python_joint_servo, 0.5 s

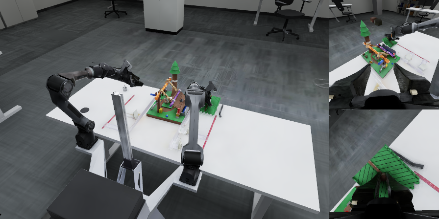R joints 17 139 -106 -48 40 99, 578 -237 70, 56 -28 -78, -70 -66 -27, 15. L joints -6 68 -48 -62 37 72, 322 132 278, 63 -58 -52, -68 -73 0, 60. Camera -614 -423 926, 72 31 -62, 38 -92 -1
right.servo_j([0.288, 2.432, -1.855, -0.835, 0.697, 1.734])
right.gripper.move(0.015)
left.servo_j([-0.111, 1.185, -0.840, -1.081, 0.644, 1.252])
left.gripper.move(0.060)

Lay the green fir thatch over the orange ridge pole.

right.servo_j([0.218, 2.001, -1.657, -0.095, 0.836, 0.702])
right.gripper.move(0.000)
